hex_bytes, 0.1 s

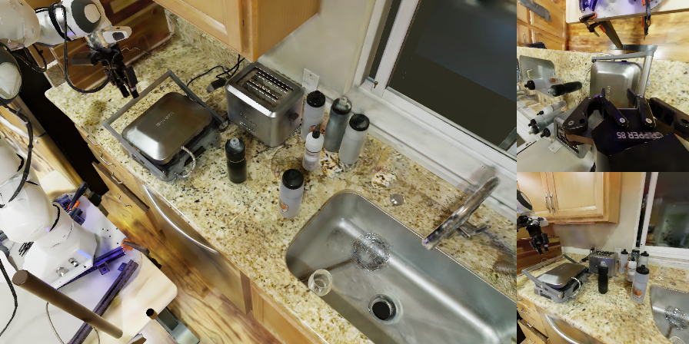R -425 914 881, 27 89 -38, -76 43 49, 51. Camera 1436, -1 84 54, 100 1 0

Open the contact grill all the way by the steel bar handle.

7DA8CA7C989A7A0834587
